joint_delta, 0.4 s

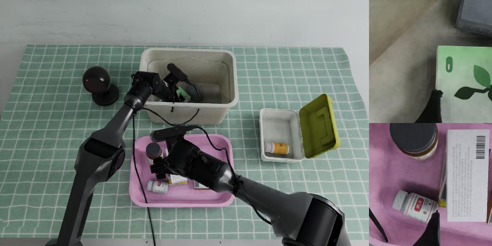R joints 58 104 -87 -11 67 47, 246 18 149, 25 7 -97, 24 -97 -1, 73. L joints -21 147 -134 -15 56 33, 546 33 30, 31 -34 -89, -75 -66 -1, 61. Camera 5 -3 862, 46 0 -89, 0 -100 0

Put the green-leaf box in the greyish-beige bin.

R498505516498477503499 L500500500500500500522
